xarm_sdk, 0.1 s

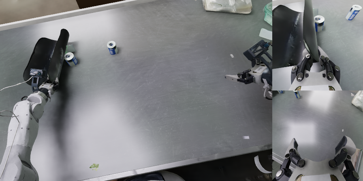R 455 -440 275, 76 32 -56, 40 -92 2, 126. L 728 373 77, 86 -32 -39, -34 -94 2, 7. Camera 144 -31 874, 46 -1 -89, -20 -98 -9
right.set_servo_cartesian([454.8, -440.0, 275.0, 178.3, -55.8, 25.1])
right.set_gripper_position(850)
left.set_servo_cartesian([727.7, 372.5, 77.5, 177.7, -66.8, -17.6])
left.set_gripper_position(46)

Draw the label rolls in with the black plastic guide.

left.set_servo_cartesian([723.8, 348.8, 71.1, 178.5, -66.2, -22.4])
left.set_gripper_position(0)
